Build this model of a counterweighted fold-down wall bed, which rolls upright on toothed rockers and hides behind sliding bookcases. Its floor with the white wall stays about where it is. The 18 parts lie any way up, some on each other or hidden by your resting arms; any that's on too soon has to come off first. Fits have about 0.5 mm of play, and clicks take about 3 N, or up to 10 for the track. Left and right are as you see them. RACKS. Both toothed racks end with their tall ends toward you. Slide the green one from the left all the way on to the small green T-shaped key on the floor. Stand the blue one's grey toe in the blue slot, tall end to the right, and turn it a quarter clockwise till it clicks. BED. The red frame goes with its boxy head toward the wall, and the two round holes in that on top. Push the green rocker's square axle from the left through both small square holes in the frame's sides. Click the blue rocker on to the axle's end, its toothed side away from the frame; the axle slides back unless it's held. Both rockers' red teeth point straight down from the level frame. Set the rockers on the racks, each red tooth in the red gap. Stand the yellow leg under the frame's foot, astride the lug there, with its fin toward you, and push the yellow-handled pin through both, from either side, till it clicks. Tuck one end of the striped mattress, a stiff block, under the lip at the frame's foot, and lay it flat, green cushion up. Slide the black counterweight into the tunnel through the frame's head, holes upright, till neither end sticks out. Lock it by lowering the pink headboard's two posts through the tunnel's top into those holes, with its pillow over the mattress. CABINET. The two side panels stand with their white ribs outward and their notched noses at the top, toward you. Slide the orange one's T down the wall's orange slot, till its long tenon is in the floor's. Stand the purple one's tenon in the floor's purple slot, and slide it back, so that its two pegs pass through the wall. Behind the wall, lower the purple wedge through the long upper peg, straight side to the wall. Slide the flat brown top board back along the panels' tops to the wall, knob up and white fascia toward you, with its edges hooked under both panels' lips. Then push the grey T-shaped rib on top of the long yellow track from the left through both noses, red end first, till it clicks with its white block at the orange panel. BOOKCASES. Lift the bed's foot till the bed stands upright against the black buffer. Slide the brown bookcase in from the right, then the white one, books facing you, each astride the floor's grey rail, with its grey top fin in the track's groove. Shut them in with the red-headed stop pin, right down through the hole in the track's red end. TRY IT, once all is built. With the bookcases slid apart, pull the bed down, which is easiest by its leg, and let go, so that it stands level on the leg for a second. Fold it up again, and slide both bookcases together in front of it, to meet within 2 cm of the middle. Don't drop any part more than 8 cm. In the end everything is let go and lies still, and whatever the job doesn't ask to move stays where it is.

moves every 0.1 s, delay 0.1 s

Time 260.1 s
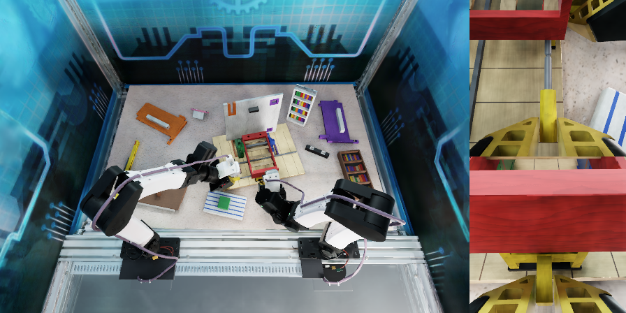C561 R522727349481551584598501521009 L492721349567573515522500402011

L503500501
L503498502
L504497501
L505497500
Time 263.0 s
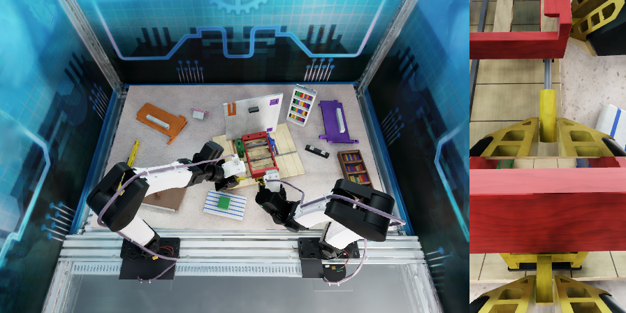C561 R522727349481551584598501521009 L497722350567573515521500402011

L503499502
L501499501
hold
hold
L501499501
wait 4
L505499502
L509499504500499499490
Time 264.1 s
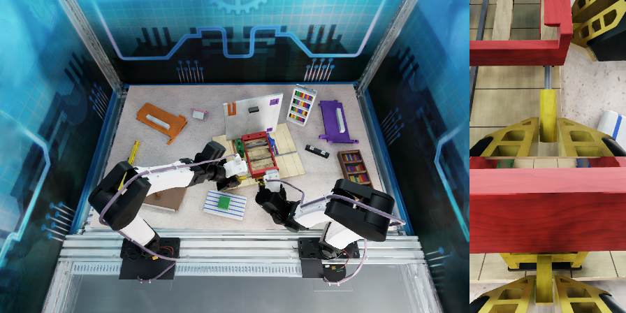C561 R522727349481551584598501521009 L498722350567573515522500402011

L512499504
L511499504
L510499504
L510499504
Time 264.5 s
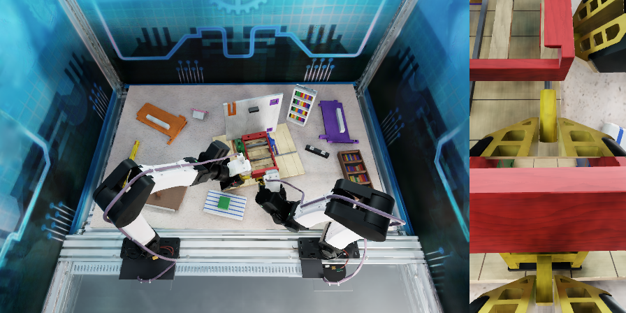C561 R522727349481551584598501521009 L501722351567573514522499402011

L510499503
L510499503
L507499503
L504499502
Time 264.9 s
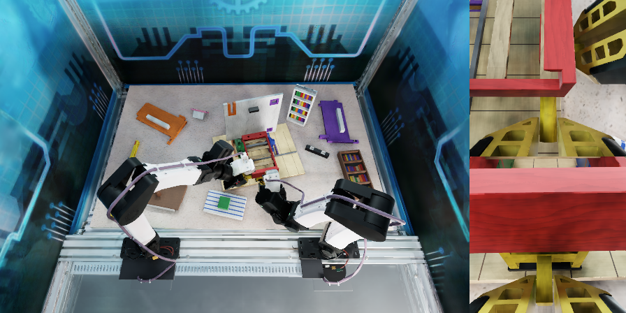C561 R522727349481551584598501521009 L504722351567573515522499403011

L502499502
L502499502
L502499502
L502499502
L501499501
L501499501
hold
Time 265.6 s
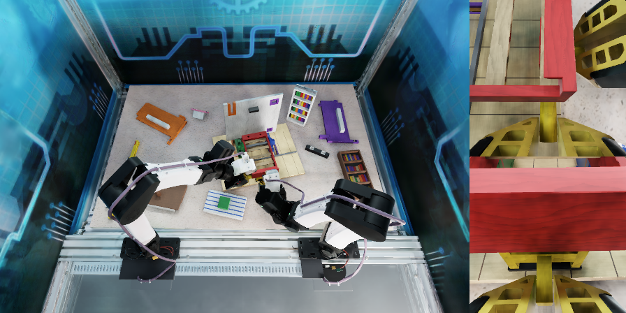C561 R522727349481551584598501521009 L505722352567573515523499403011

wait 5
R499500500 L502499502
R498500499 L505499502
L507499503
L509499503
L506499502
L503499502
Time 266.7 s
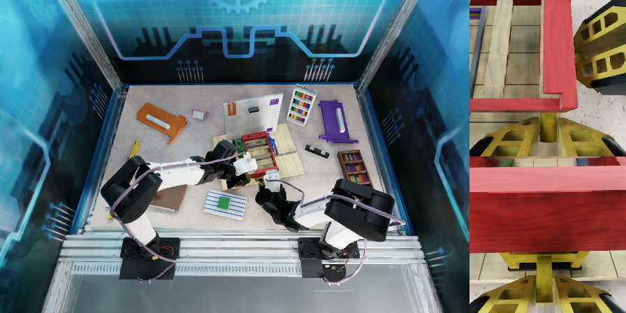C561 R522727349481551584598501521009 L507722352567572515522500403011

L501499501
hold
hold
hold
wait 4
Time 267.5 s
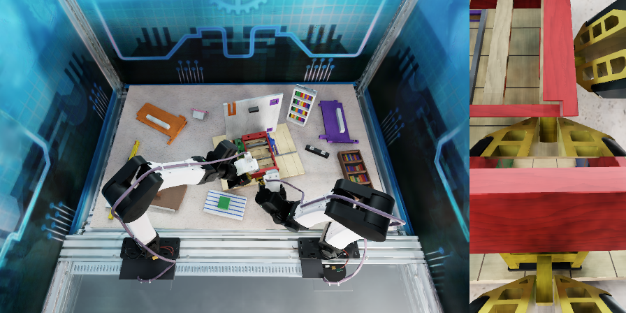C561 R522727349482551584598501521009 L507722352567572515522500403011

hold
hold
R500501501 L498499500500500499490
R502500501499500500491 L496500500500500497490
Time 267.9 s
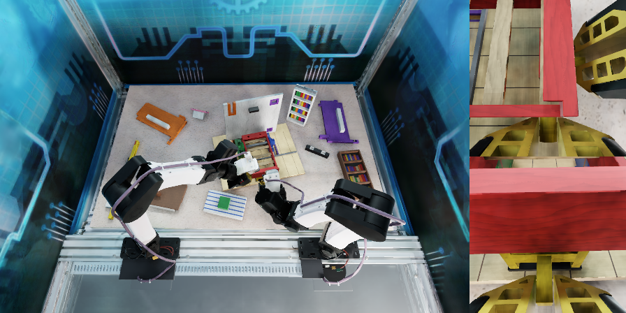C561 R522727349482551584598501520009 L507722352567573515522500403011

R502500501 L496500500
L497500498
L498500498
R502501501 L498500498
L498500498
L498500498
L498499498
L498499498
L498499498
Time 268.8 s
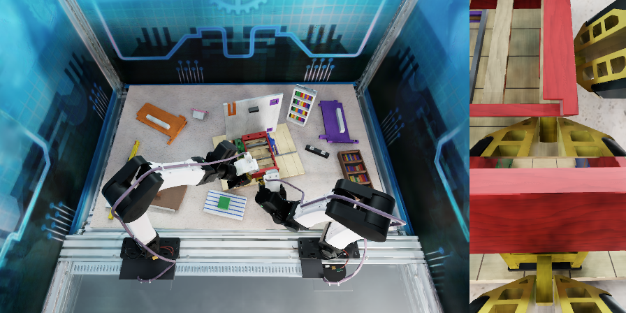C561 R522727349482552584598500521009 L508722352568571516522500403011

L498499498
L498499498
L498499498
L498499498
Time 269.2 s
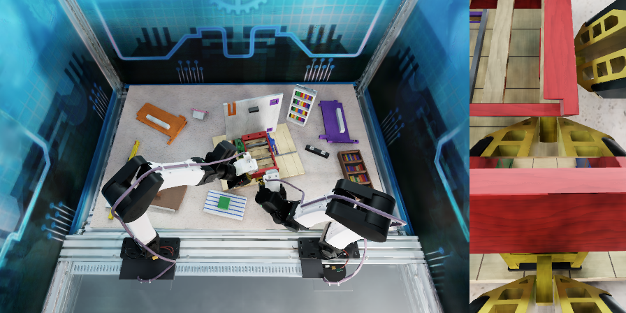C561 R522727349482552584598500521009 L508722352569571516523499403011

L499499499
L500500499
R500500500500501501514 L500500499500500500514
R500500500500501500514 L500500499500500500512
R501500500500501500511 L500500499500500500509
R502499501 L499503496
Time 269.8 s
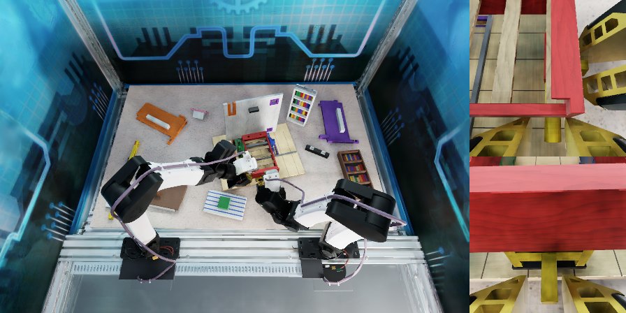C561 R522727349480553583598503522022 L508721353570569517523500403022

R503499501 L499505495498501502500
R503499501 L499505495498501502500
R503499501 L499505495498501502500
R502499501 L499504495498501502500
R502498501 L499504496498501502500
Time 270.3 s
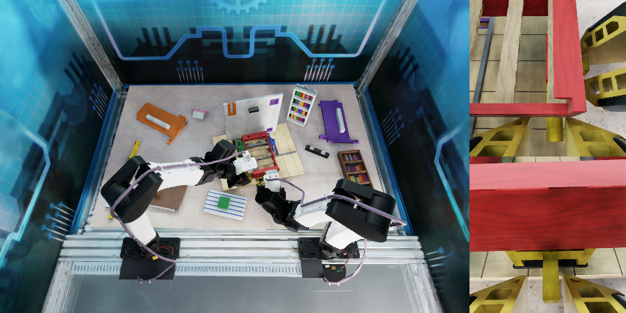C561 R522727349480553583598503522022 L508721353570569517523501403022

R502498502 L498504497498500502500
R501498502 L498504497
R500498501 L499503498
L499503498
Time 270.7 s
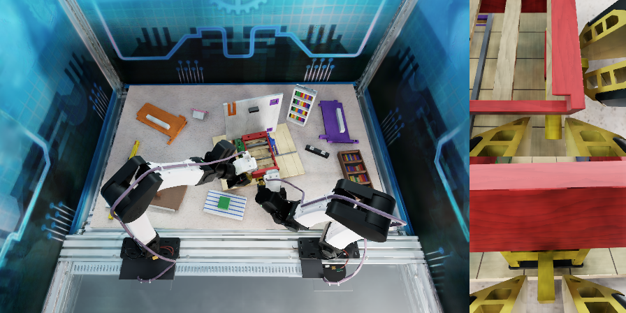C561 R522727349482552583598502520022 L507721353570570517523500403022

L500502499
hold
hold
R502497495500500499500 L497498498
R506495489500500498500 L493495497499501501500
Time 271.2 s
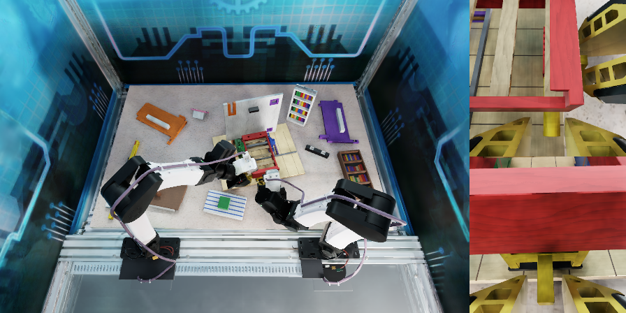C561 R523727349482552583598501520022 L507722353569571516523499403022

R507492483 L488490495
R508491478 L483484494
R511496478498502498500 L482480495
R514501481498503498500 L480483496
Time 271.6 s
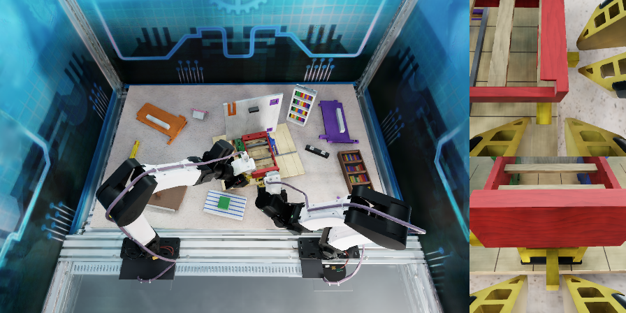C561 R522721345480550584597501523022 L505719351569571515523498403022

R514503486498504497500 L482488496
R512504489498504498500 L484493495
R510504492498503498500 L488497495
R506499489498502500500 L488495497
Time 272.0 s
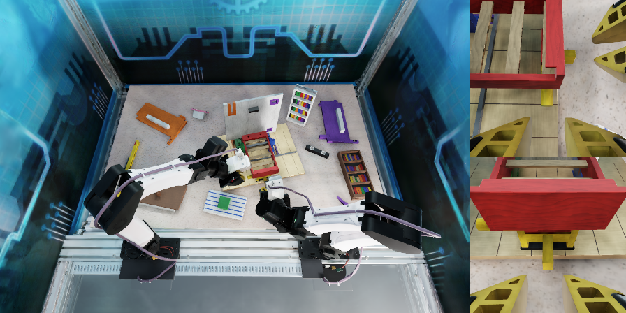C561 R524720340482551584598500522022 L501714350569571515523498403022

R503494486499500501500 L487491499501500500500
R502495488 L489491501
R504498494 L492494500
R505503498499503499500 L495499499
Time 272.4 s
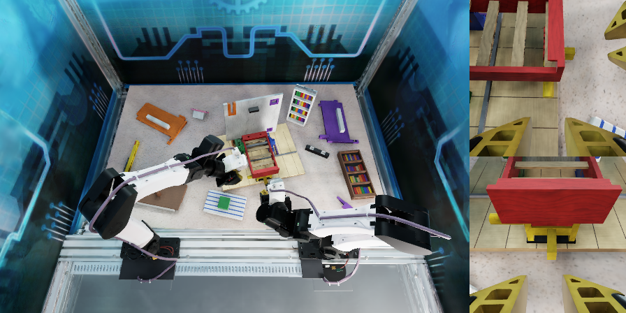C561 R524718337479551584597501524022 L498711350569571516524498403022

R504504499 L495501499
R502503499 L496501500
R502503499 L496500500
R501503499 L497500500
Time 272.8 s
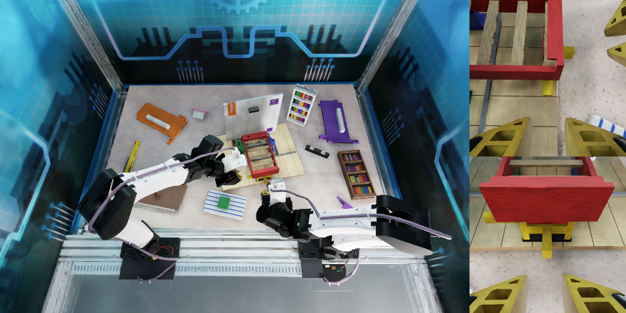C561 R525718337481551584598500522022 L498711350569571516524498403022

R501502499 L498499500
hold
hold
hold
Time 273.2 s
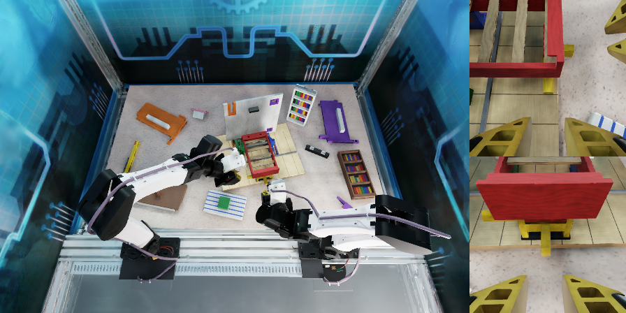C561 R525719337482552584598501521022 L497711350569571516523499403022

hold
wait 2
R504501505496498494500 L501499512500501495500
R507502510493497489500 L502497524500502490500
R511500514490496485500 L500497539501502486500
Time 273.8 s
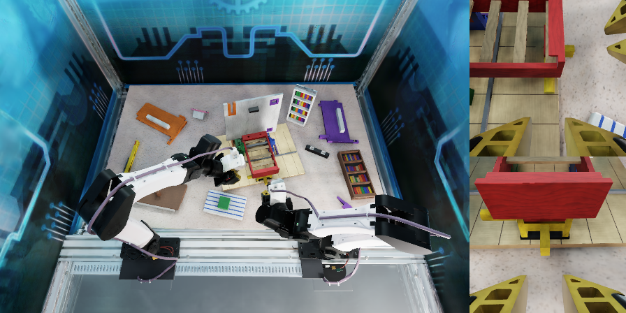C561 R526719337483553583598499520022 L496711351570570515523498403022

R514500514487494484500 L501498548502503483500
R516499511485492484500 L499495553504503482500
R518498509484491485500 L498489555507504480500
R520497506483490486500 L494487555510505479500
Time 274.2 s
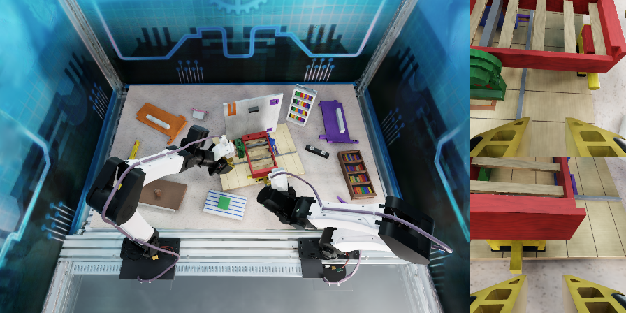C561 R531717344493562578597488519022 L491713364578561515526491404022

R521497503482489487500 L489489553511505479500
R521496500482488489500 L481492550512505480500
R520496498483488491500 L475494548513505480500
R519494495483488493500 L477499548513505483500
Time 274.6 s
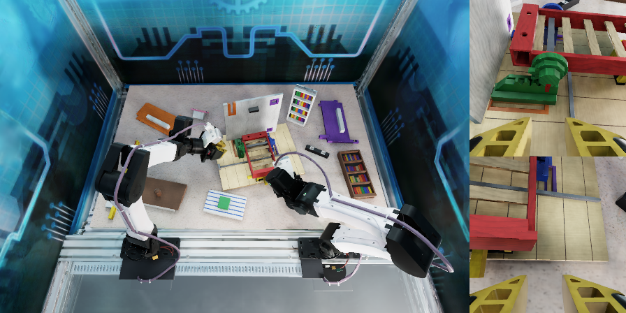C561 R539714348499573569595479523022 L483713380587545520526492404022

R518493493484488495500 L481504549513505486500
R518490491484487497500 L493509541510505491500
R518489489485487498500 L500513533507504495500
R518487486485487500500 L505509520505503497500
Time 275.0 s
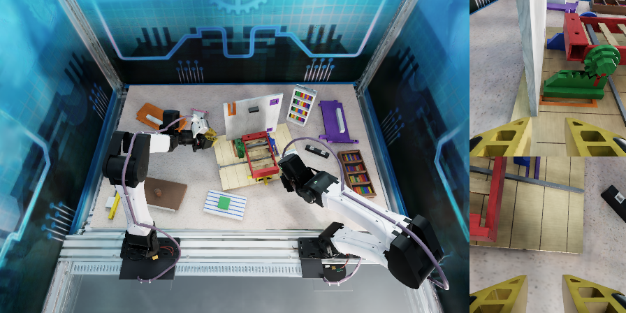C561 R547710349502581558593477530022 L475715394592533523525497403022

R518485483485486502500 L505507512503502498500
R522477476484485505500 L505505507502502499500
R525469469483483508500 L504505506
R525454466488483514500 L504506506
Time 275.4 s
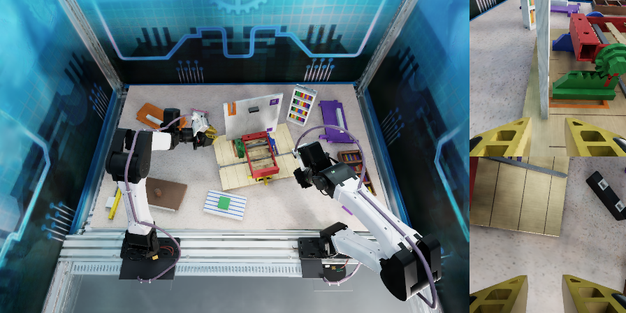C561 R557703347500588548592481536022 L476715397592532522524499403022

R522444465493483519500 L504507505
R516441473501486520500 L504507504
R508442482507487520500 L502505502
R499457488508488516500 L501501502
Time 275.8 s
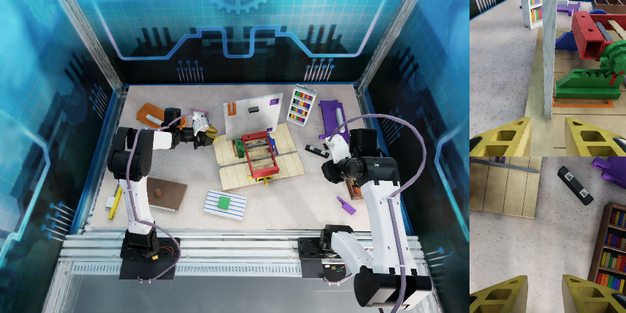C561 R572684342490588546594492534022 L476717398592531522523499403022

R495468493508490512500 L501498502
R488484495505490509500 L501498501
R486492497504491508500
R486496498503492507500
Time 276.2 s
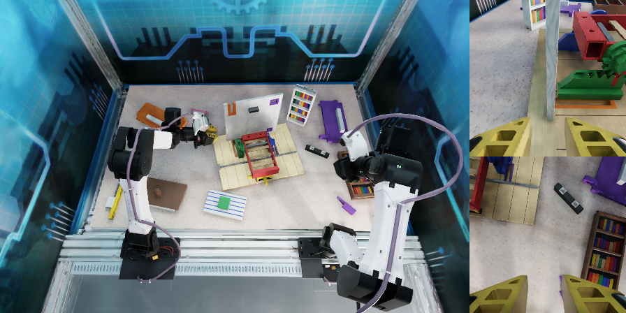C561 R575674340483584552593496536022 L476717398593531522523500403022

R488496500503494506500
R489496501503494506500
R490495501504495506500
R491496501503496505500
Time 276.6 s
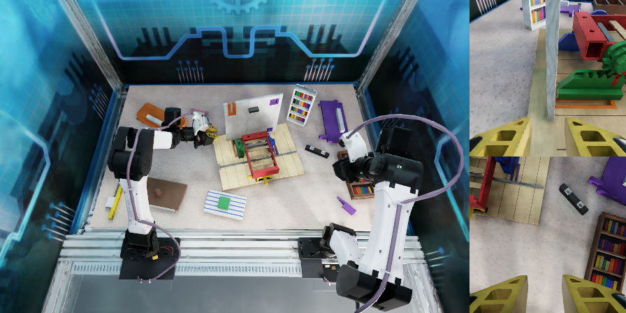C561 R574674340481584551592498539022 L476717399593531522523500403022

R492497501502497504500
R494499501501497503500
R497499501
hold
